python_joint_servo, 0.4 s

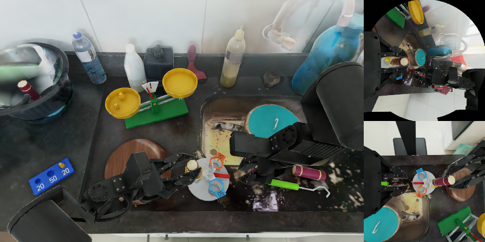R joints -108 -35 97 -123 -107 69 -7, 322 -14 87, 3 25 -97, 100 -10 0, 24. L joints 49 66 32 -145 53 19 -26, 326 130 134, 42 -83 -38, -89 -45 1, 32. Camera 140 162 691, 50 -1 -87, -1 -100 0
right.servo_j([-1.884, -0.616, 1.700, -2.143, -1.864, 1.196, -0.129])
right.gripper.move(0.024)
left.servo_j([0.857, 1.160, 0.559, -2.532, 0.917, 0.331, -0.462])
left.gripper.move(0.032)

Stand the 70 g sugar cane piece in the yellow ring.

left.servo_j([0.850, 1.176, 0.539, -2.526, 0.900, 0.319, -0.445])
left.gripper.move(0.000)
